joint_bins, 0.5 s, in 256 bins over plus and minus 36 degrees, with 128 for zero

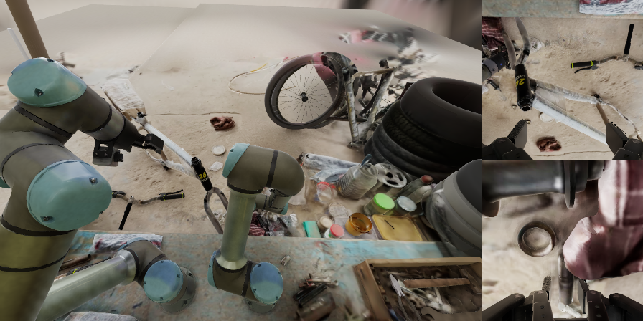R joints 75 -57 132 -153 -70 -111, 425 -52 24, -10 38 -92, -99 -11 6, 34. L joints 58 -130 91 -74 -77 -27, 293 222 681, 45 0 -89, 2 100 1, 87. Camera -106 -68 1088, 67 -1 -74, 1 -100 3

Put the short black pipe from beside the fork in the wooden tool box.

128 129 128 127 128 127 1 128 128 128 128 128 128 254
